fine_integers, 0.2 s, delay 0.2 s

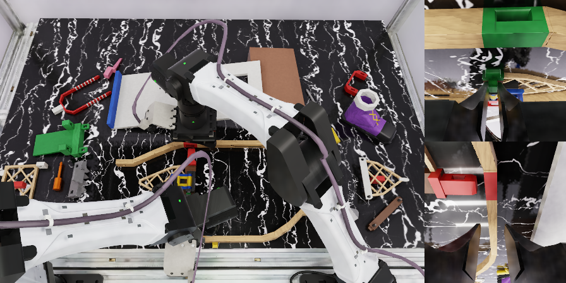R 341 -15 42, -1 0 -100, 100 0 -1, 30. L 185 34 25, 25 0 -97, 2 100 0, 10. Camera -10 -11 724, 45 -1 -89, 0 -100 1
34102,-1465,4179,-22190,-22137,36,2977,18499,3372,2507,287,28855,25,997

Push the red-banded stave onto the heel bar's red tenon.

33948,-1442,2260,-22274,-22151,-42,2966,18492,3375,2484,314,28866,44,0
